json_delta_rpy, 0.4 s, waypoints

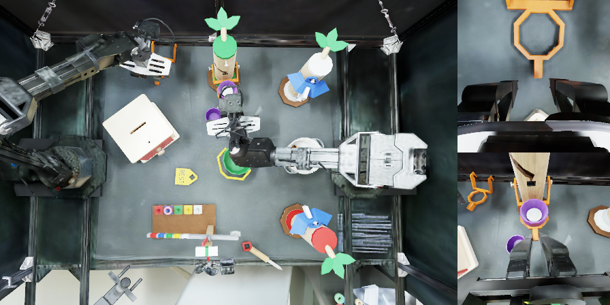R 186 -30 71, 73 7 -68, 9 -100 -1, 11. L 287 216 55, 5 1 -100, -20 -98 -1, 36. Camera 2 -3 852, 6 -3 -100, 0 -100 3

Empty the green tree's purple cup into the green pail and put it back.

{"right": {"position": {"x": -2.0, "y": 1.4, "z": -0.7}, "rotation": {"roll": 0.1, "pitch": 0.0, "yaw": 0.1}, "grip": 0.39}, "left": {"position": {"x": 0.1, "y": -0.1, "z": 0.1}, "rotation": {"roll": -0.1, "pitch": 0.0, "yaw": 0.1}, "grip": 0.51}}
